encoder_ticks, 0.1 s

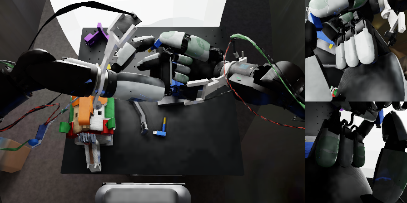R joints -10 -57 54 2 -24 83, 469 -3 266, 67 62 40, -27 -30 91, 15, tips 40 92 67, 43 54 74, 23 76 1, 39 72 -12, 53 71 -25. L joints -5 -56 52 -43 51 -139, 452 12 266, 85 -14 -50, -41 -78 -47, 11, tips 34 -91 74, 36 -58 79, 15 -76 10, 30 -76 -4, 44 -76 -15. Camera 144 0 700, 39 3 -92, 2 -100 -3
1931,1398,2664,2071,1774,2988,15,40,92,67,43,54,74,23,76,1,39,72,-12,53,71,-25,1997,1414,2642,1561,2626,471,11,34,-91,74,36,-58,79,15,-76,10,30,-76,-4,44,-76,-15

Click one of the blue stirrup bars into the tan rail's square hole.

1929,1398,2665,2071,1777,2988,24,40,92,67,43,54,74,23,76,1,39,72,-12,53,71,-25,1996,1414,2642,1561,2626,471,0,34,-91,74,36,-58,79,15,-76,10,30,-76,-4,44,-76,-15
